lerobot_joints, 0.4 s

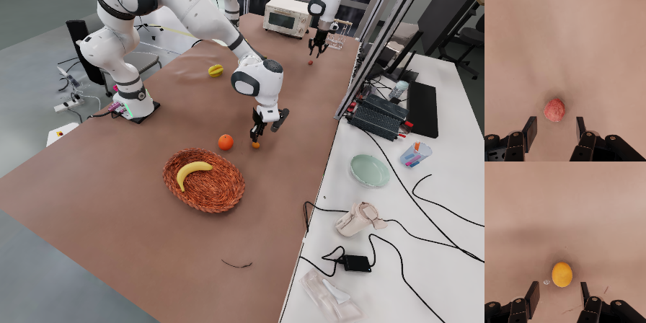R joints 5 35 1 -100 1 134 10, 655 -452 75, 0 0 -100, -8 -100 0, 52. L joints -5 39 0 -92 0 131 -81, 694 488 73, 0 0 -100, 98 -22 0, 50. Camera 837 -1081 768, -21 54 -81, 90 44 6
{"right_j1.pos": 4.8, "right_j2.pos": 34.7, "right_j3.pos": 0.8, "right_j4.pos": -100.0, "right_j5.pos": 0.7, "right_j6.pos": 133.7, "right_j7.pos": 10.3, "right_grip.pos": 58, "left_j1.pos": -4.9, "left_j2.pos": 39.4, "left_j3.pos": -0.2, "left_j4.pos": -91.5, "left_j5.pos": -0.2, "left_j6.pos": 130.9, "left_j7.pos": -80.9, "left_grip.pos": 56}

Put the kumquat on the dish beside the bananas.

{"right_j1.pos": 4.8, "right_j2.pos": 38.8, "right_j3.pos": 0.8, "right_j4.pos": -99.9, "right_j5.pos": 0.6, "right_j6.pos": 137.7, "right_j7.pos": 9.4, "right_grip.pos": 58, "left_j1.pos": -4.9, "left_j2.pos": 39.4, "left_j3.pos": -0.2, "left_j4.pos": -91.5, "left_j5.pos": -0.2, "left_j6.pos": 130.9, "left_j7.pos": -80.9, "left_grip.pos": 56}
